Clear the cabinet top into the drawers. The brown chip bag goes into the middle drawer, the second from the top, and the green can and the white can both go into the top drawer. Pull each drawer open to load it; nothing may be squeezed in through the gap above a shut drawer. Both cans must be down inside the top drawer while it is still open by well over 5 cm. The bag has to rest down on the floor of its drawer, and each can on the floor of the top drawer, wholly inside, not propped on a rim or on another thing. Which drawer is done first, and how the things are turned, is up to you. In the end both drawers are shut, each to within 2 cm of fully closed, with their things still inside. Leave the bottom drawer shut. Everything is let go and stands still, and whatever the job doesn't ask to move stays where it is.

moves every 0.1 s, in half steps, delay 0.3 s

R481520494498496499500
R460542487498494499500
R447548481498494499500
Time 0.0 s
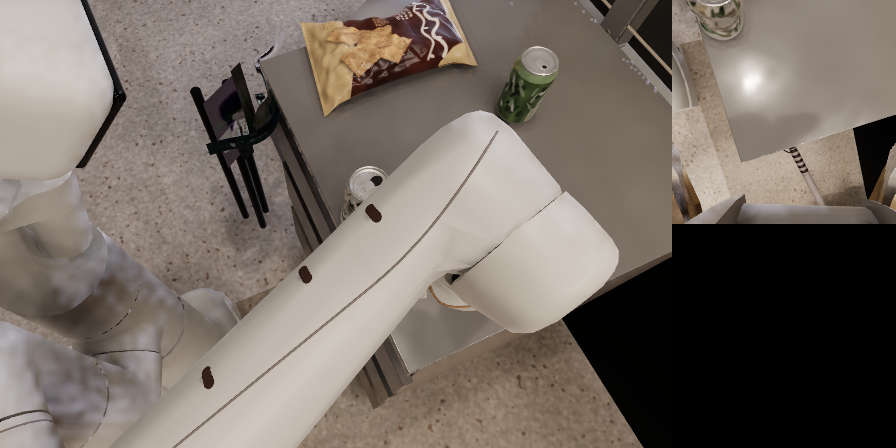C566 R528626296514594531403519485164e433588245

R448546479499494497500
R450546480497494497500
R448546479497494497500
R448546484498492499500
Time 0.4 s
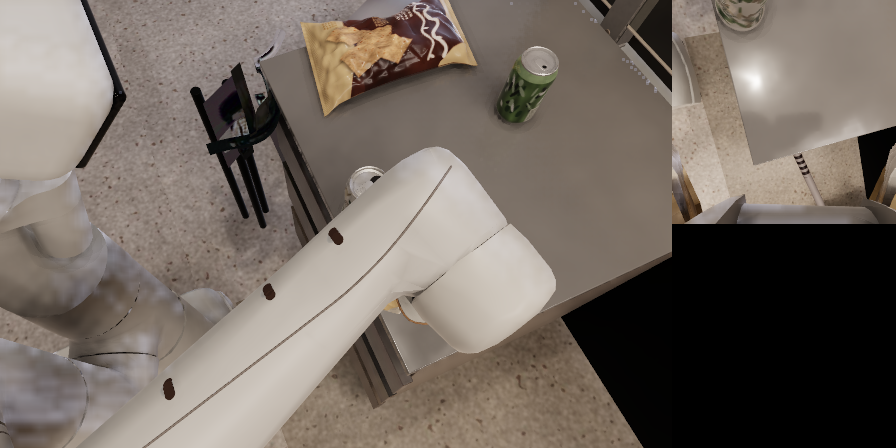C566 R520635293513594530404520479164e425588244

R449548482498494499500
R449548482497494497500
R448548479497494497500
R449546482498494499500
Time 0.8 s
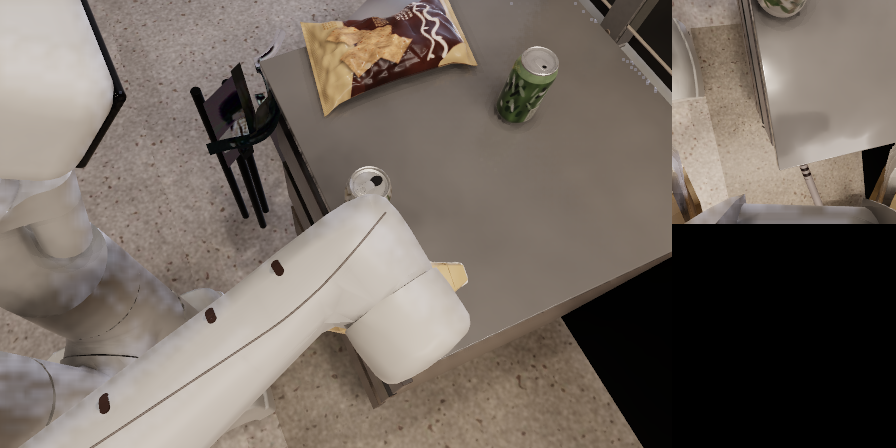C566 R511644290512595530405520475164e414587243

R449548482498494499500
R451548483497492497500
R449548482497494497500
R453550484496494498500
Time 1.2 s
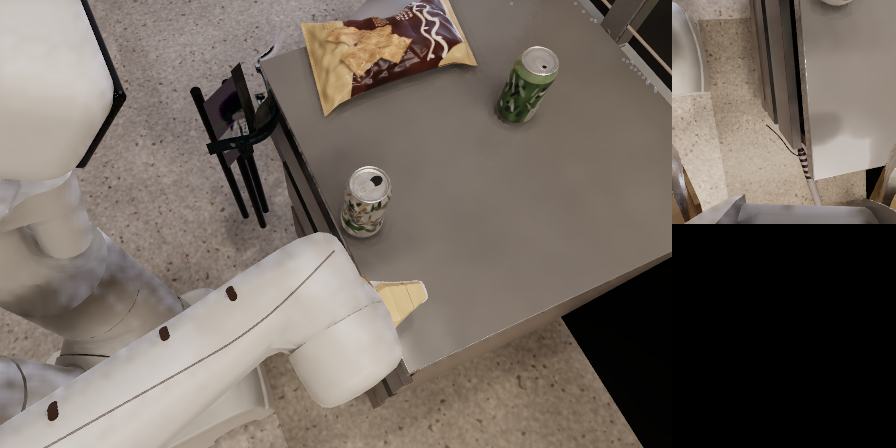C566 R500656286512595529407521469164e401587244

R457554483496494498500
R465560489497496497500
R470564489497496497500
R479566493
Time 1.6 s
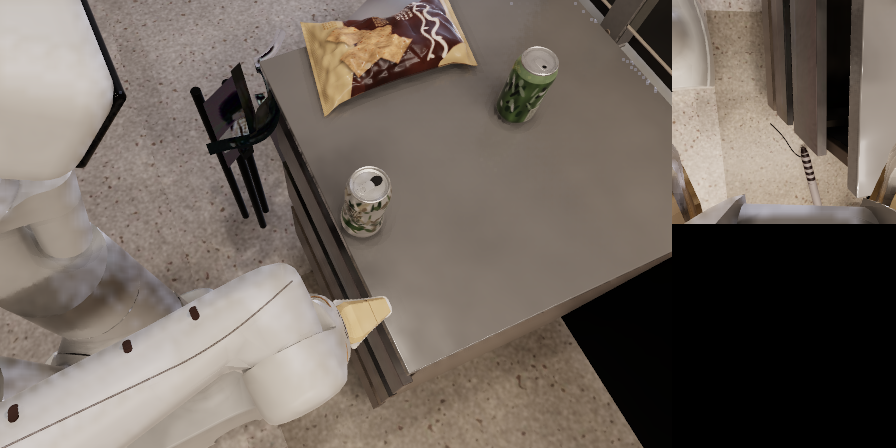C566 R492665283512595528409522464164e393587245

R487568494496500498500
R495570498495500498500
R498572499
R502574501496500498500
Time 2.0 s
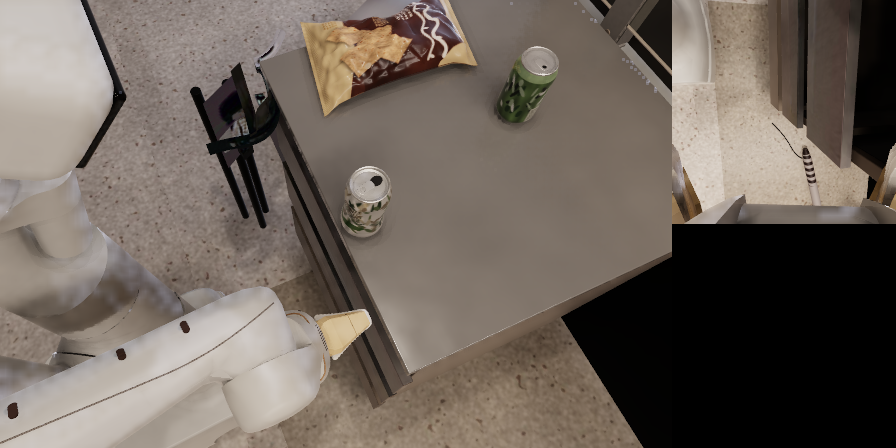C566 R487680282514595527411524462164e390588246

R504574502
R513570506496500500500
R522568510
R535552520
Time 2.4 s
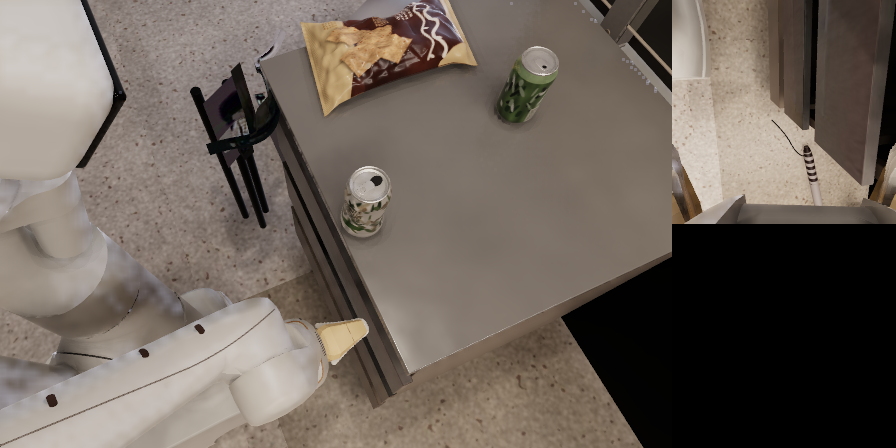C566 R488694282517596524411525462164e396587246

R544536524
R553526528
R552526525
R539530520
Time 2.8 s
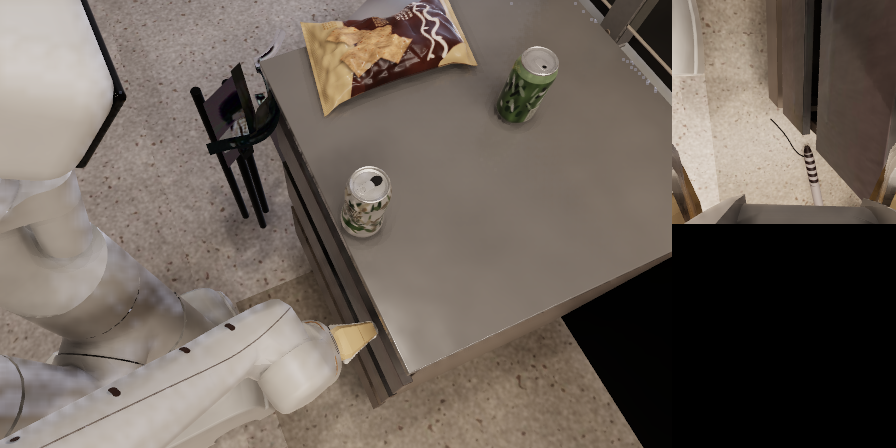C566 R495705285517596522411524462164e410587245

R528532515
R520532509
R515532506
R502526501500500500495
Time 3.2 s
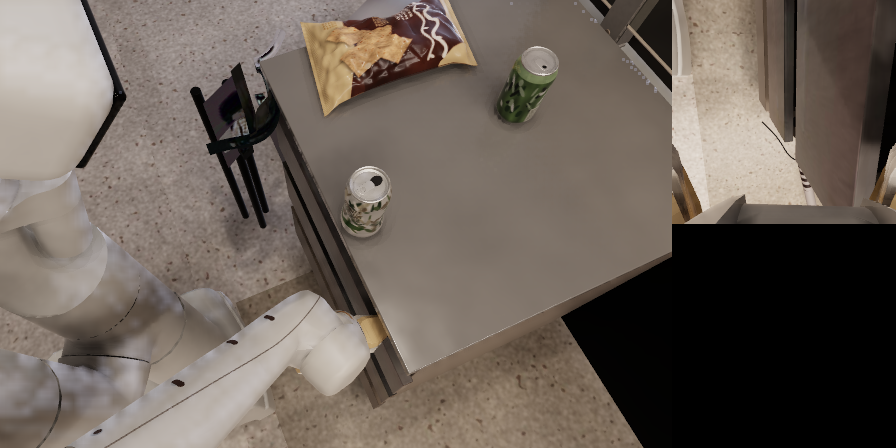C566 R503710288516596522411524462164e423588245

R493518495497500501495
R482506490497500501486
R469500486498500504488
R446492474494500513464
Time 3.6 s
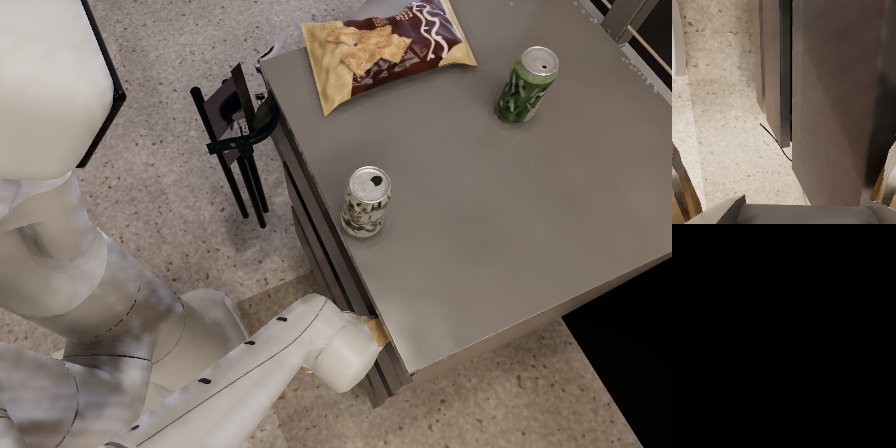C566 R505715289517596522411525462160e427588245

R432486466491500520468
R425490463491500520472
R426496461493500516486
R429496462494500515489
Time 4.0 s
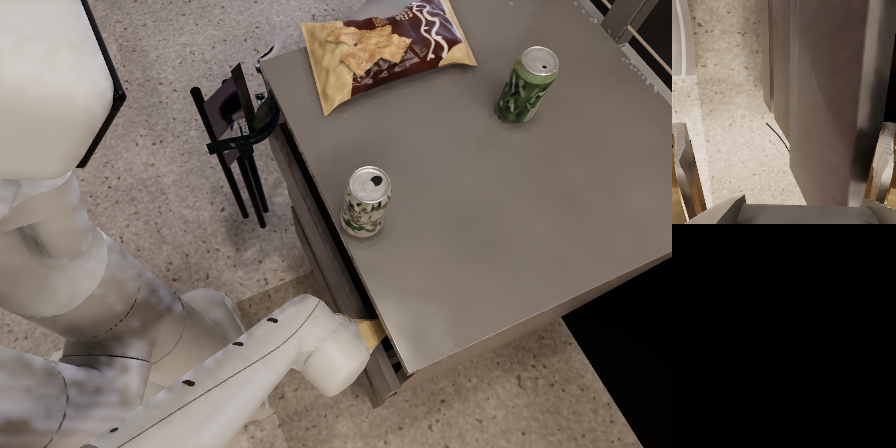C566 R497711286511597520410518461125e422587245

R428496464495502515494
R428496464496502514493
R427496462494500513494
R427494462494500513492
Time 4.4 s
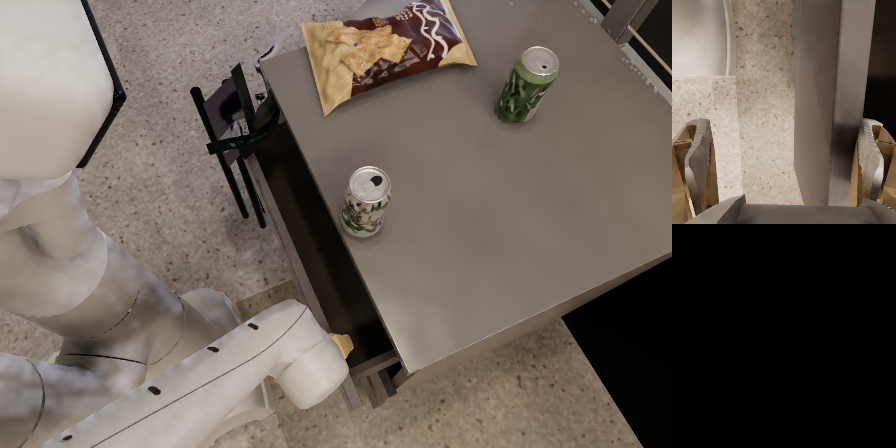C566 R483710280500598517408507460109e412587245

R428494464496502514494
R439496469496502509500
R449498473
R473468486
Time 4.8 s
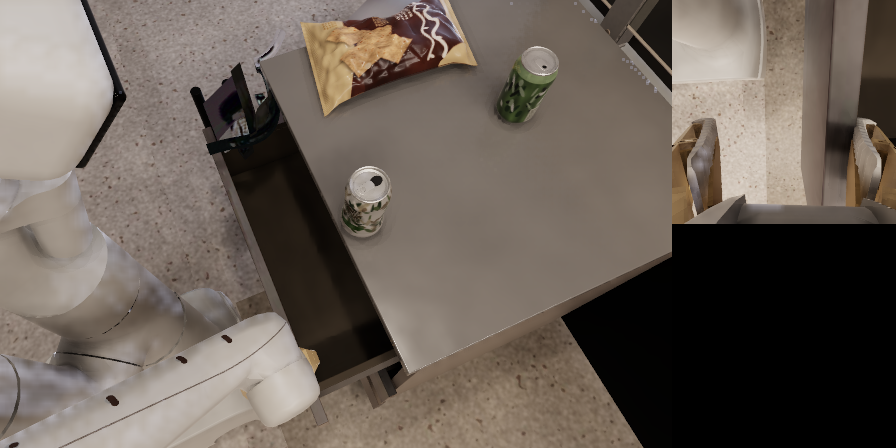C566 R469709274491598515408498460101e402587246

R493438495
R514418504
R517412505
R514446504
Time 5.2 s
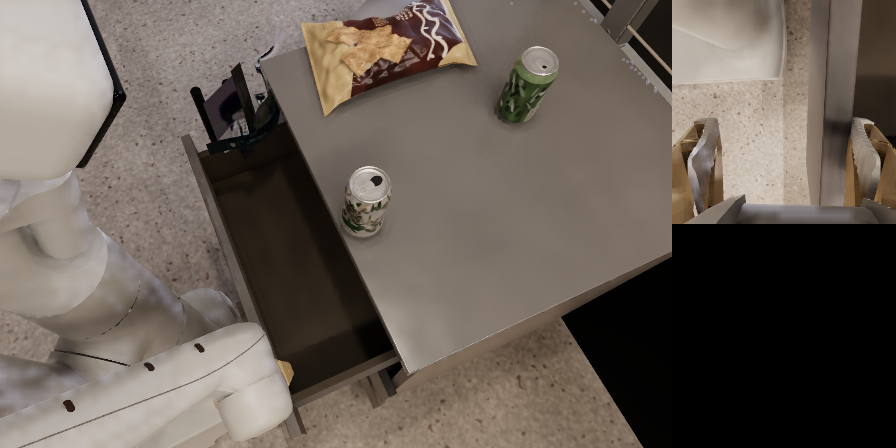C566 R463703271488598513408494460100e393587248

R506484501
hold
hold
R516476507504504502500
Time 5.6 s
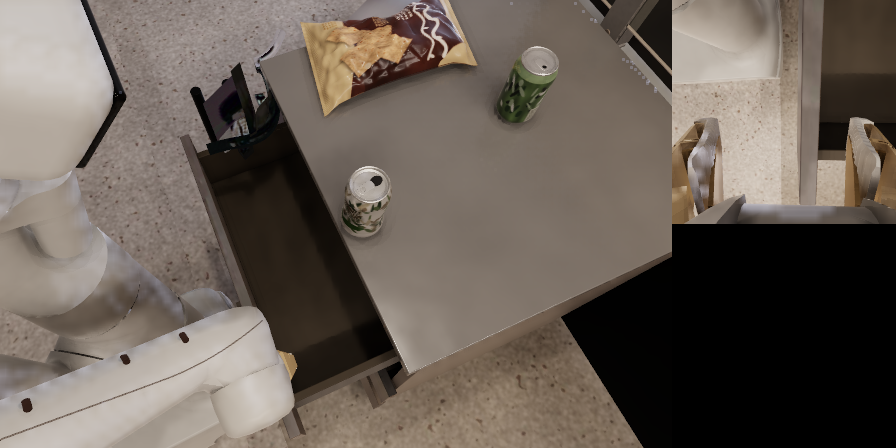C566 R465692272489598514408495461100e388587248

R531452514506510501500
R553426523511516500500
R562410527513518499500
R568406530513520499500
R565406531513520499500
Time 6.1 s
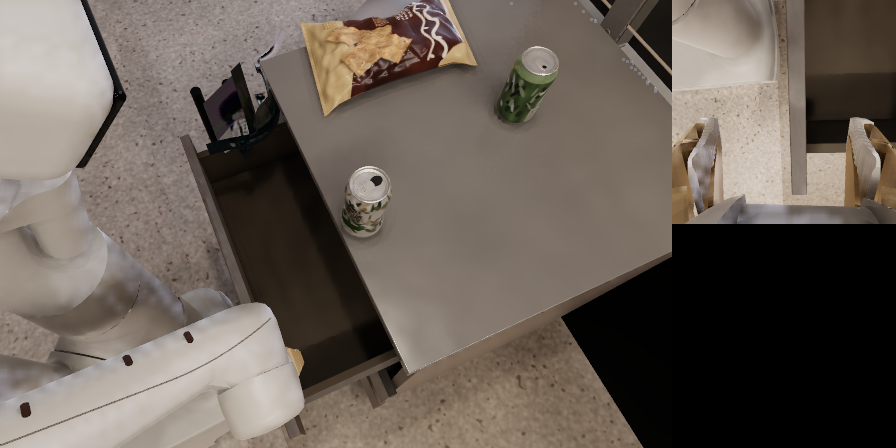C566 R469685273489598517406496465100e390587247

R564408539513520499500
R561412544513520499500
R553420554515520500505
R547426562515520500505
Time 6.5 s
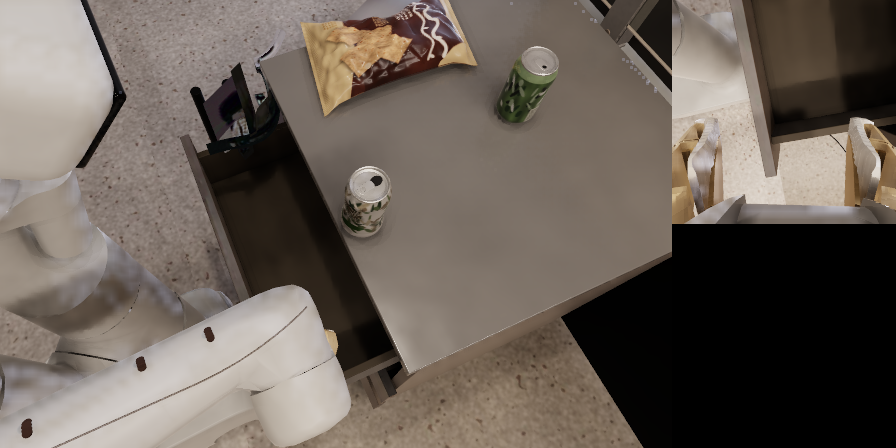C566 R482665280493596527402499479100e396587245

R535440559512516499506
R528452556511514500500
R521458557511514500500
R520460559509512500500
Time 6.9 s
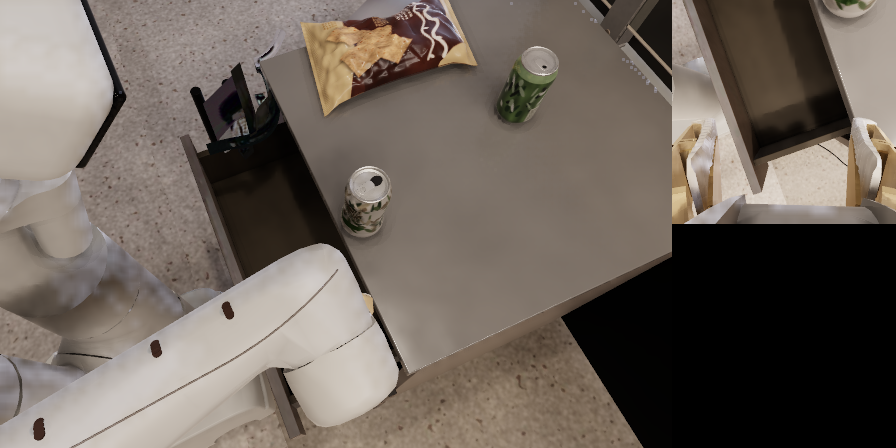C566 R493648292499592538400500496105e404587244

R519460561509512500505
R521462562509512500505
R520462559509512500506
R519462561512512499500
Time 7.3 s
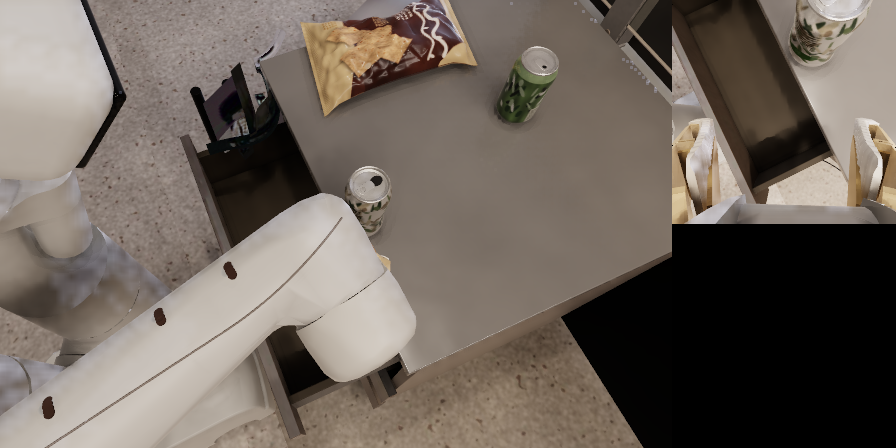C566 R497639303503590544400500507108e408587244

R512476538507508499500
R504492515
R500500504
R501500503
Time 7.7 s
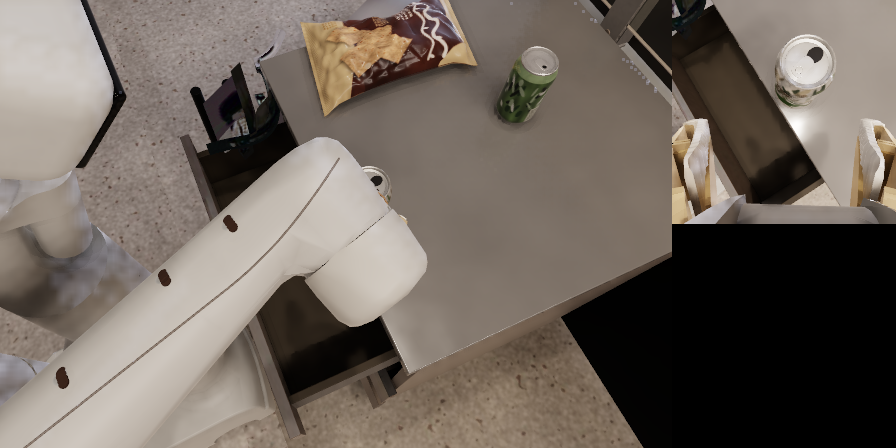C566 R501633313507587549401500515113e411587244

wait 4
R516516518
R532532536
R530550546
R525556544
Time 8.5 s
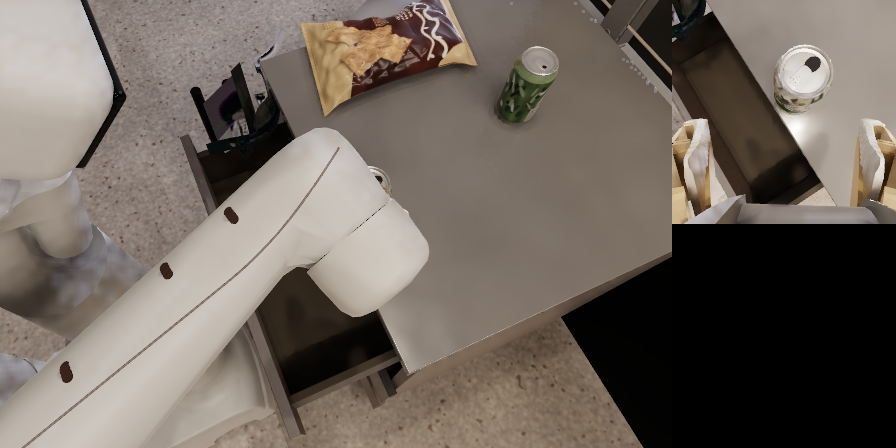C566 R502633315508587549401500516114e414587244

R514560539
R506564536
R502558531
R501550527
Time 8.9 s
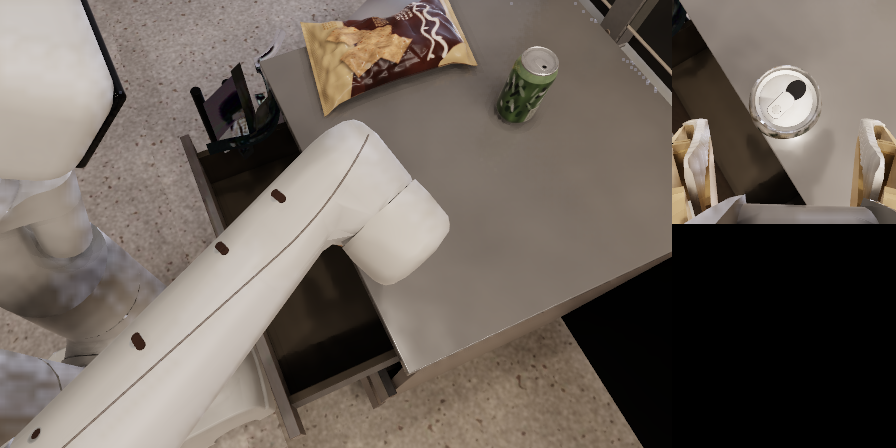C566 R507642323508586550401500516114e421587245

R502528516
R500512504
R500502500500500500460
R500502500500500500460
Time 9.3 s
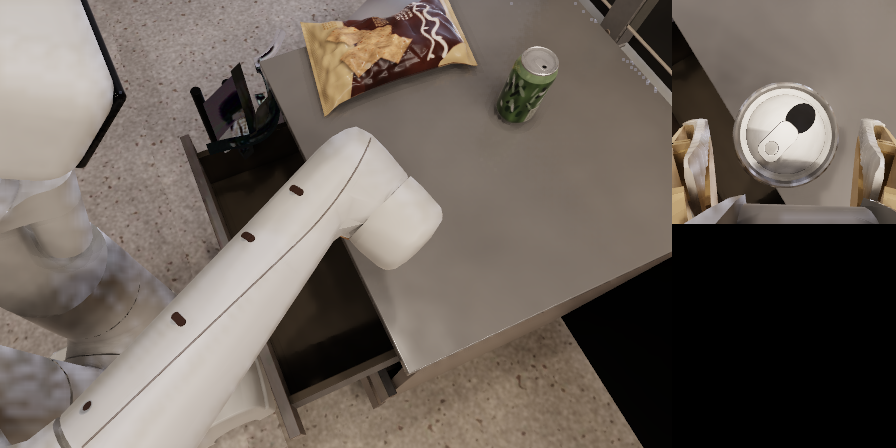C566 R508652329508587549401500516114e425587246

R500500500500500500460
R500500500500500500460
R500500500500500500463
R500500500500500500467
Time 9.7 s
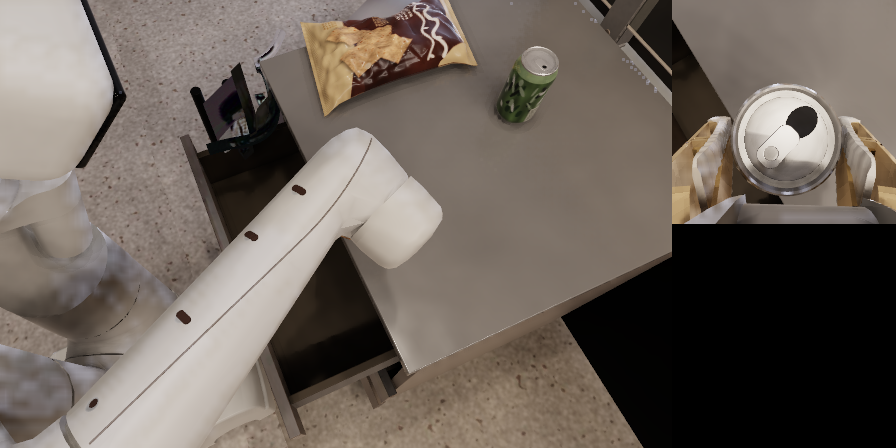C566 R508653329508587549401500516075e425587246

R500500500500500500468
R500500500500500500468
R496474498
R491446496
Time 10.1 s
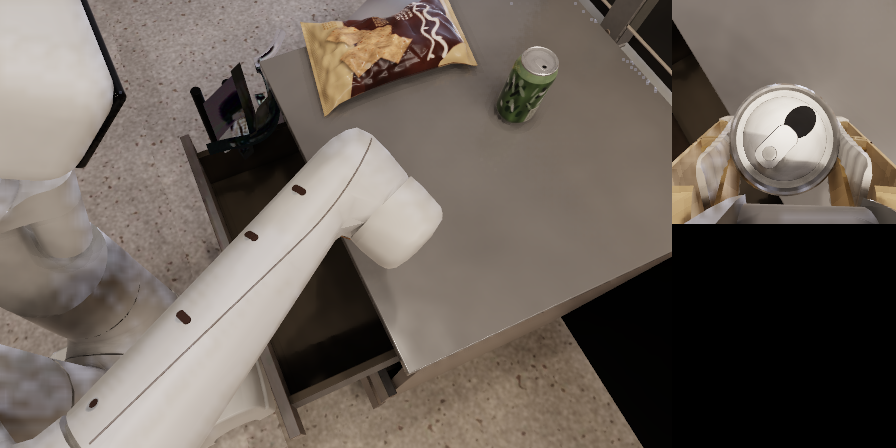C566 R508653329508587549401500516065e425587246

R493434497
R493440497
R496466498
R500486500
hold
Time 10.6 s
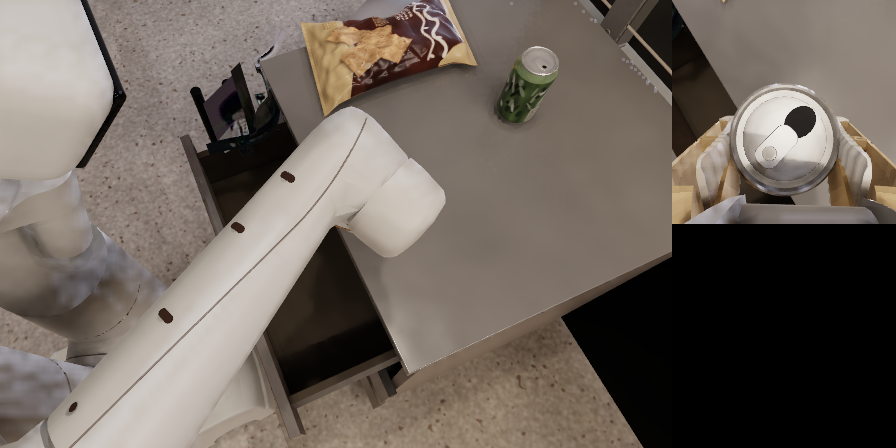C566 R507644328507587549401499515065e424587246

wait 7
R471500492
R443500486
R432500481
R429500482
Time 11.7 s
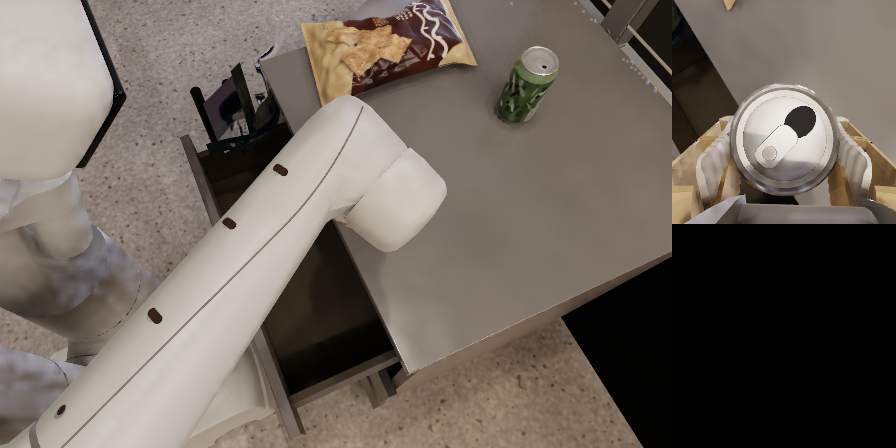C566 R504641328507587550401499516065e420587245

R429504482
R431510483
R439528484
R446544485
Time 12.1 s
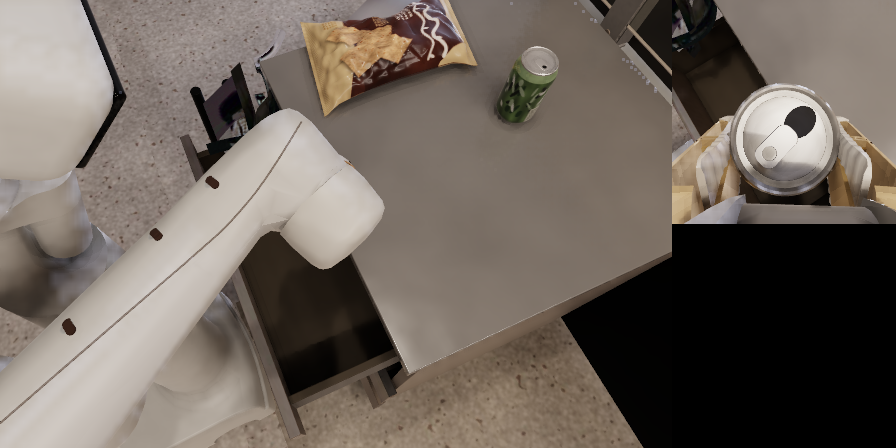C566 R490641324507586550401499515065e406587245

R464560488
R479568493
R489572495
R495574498
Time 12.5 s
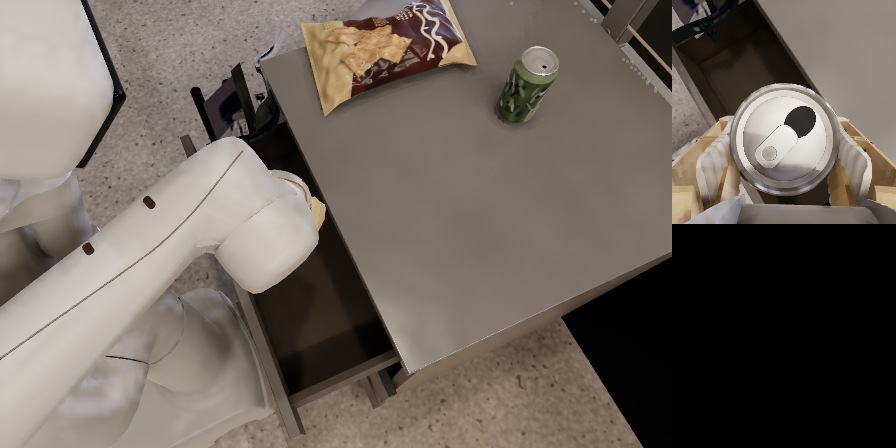C566 R480649322508586550401500516065e394588246

R498574499
R498576499
R496576498
R496576498
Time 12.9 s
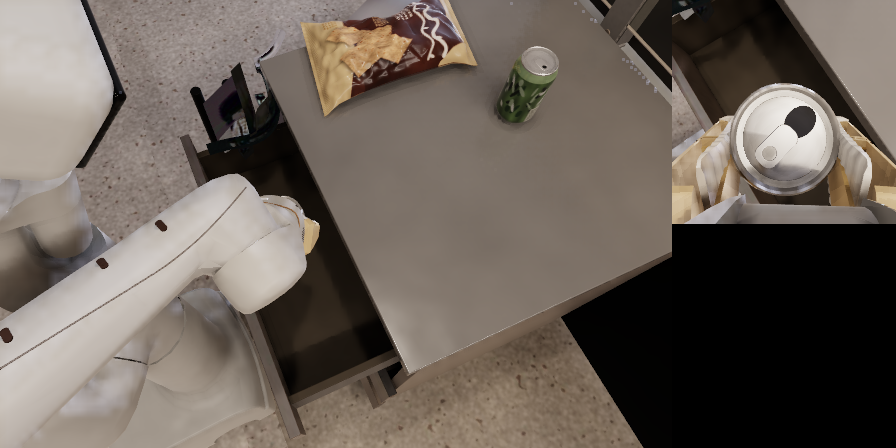C566 R479663322508586550401500516065e392588247

R496576498
R496576498
R496576498
R496576500
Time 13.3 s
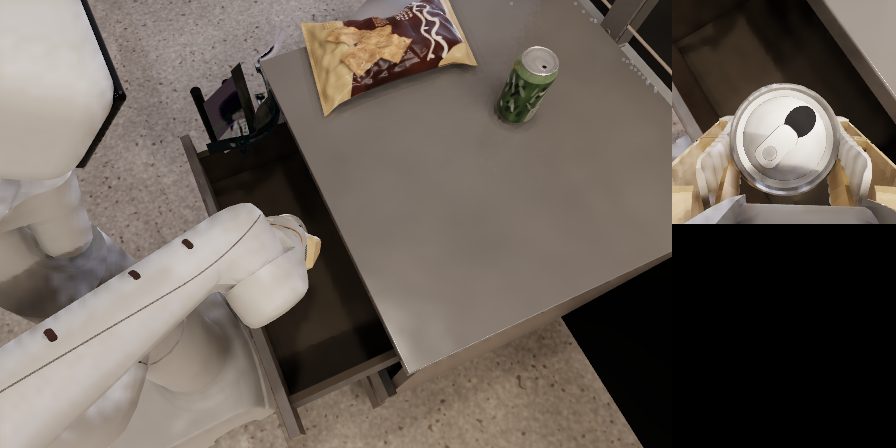C566 R479676321509586550401500516065e396587247

R496576500
R496576500
R496572498
R495562498
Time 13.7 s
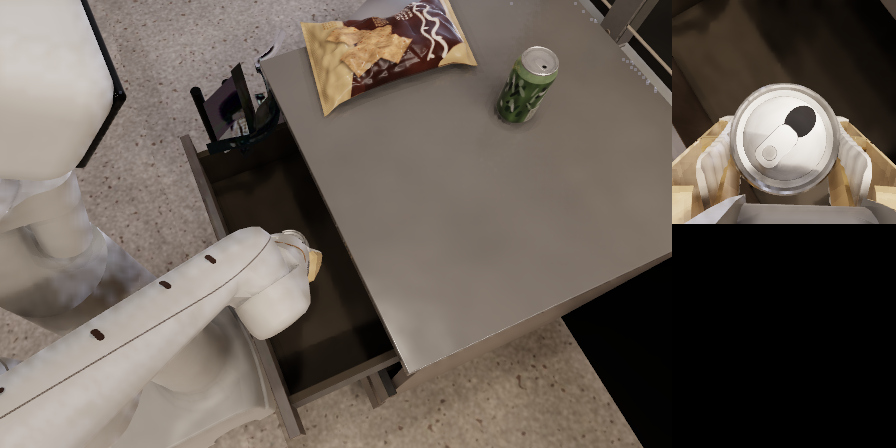C566 R479693322509586550401501516065e404587248

R496550500
R496530500
R496524500
R498526499
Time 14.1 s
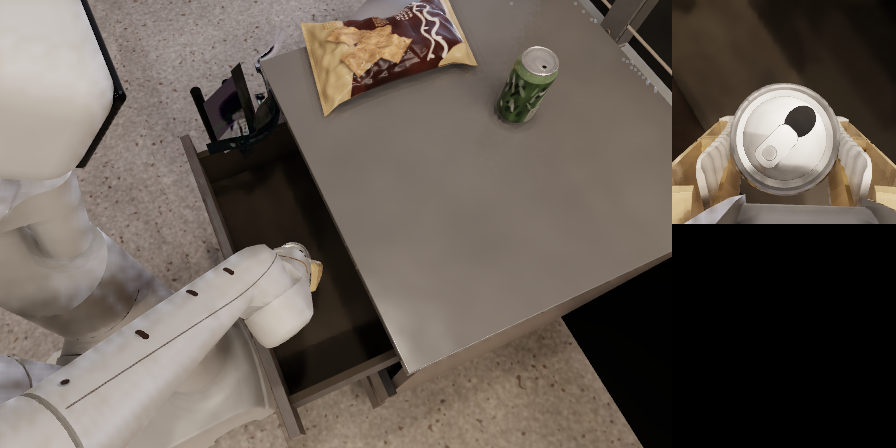C566 R479703321508586550401500516065e412586248

R496528498
R496522500
R497518501
R497516501
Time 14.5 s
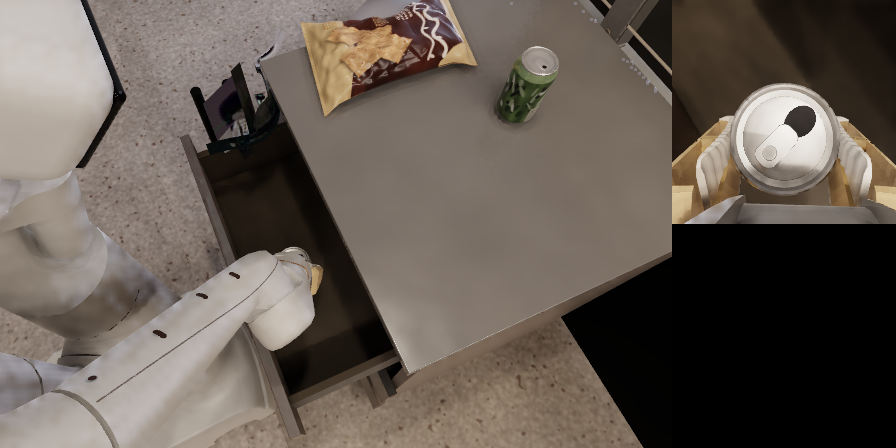C566 R479709321508586550401500516065e417587248

R498514499
R498512499
R498512499
R497512501
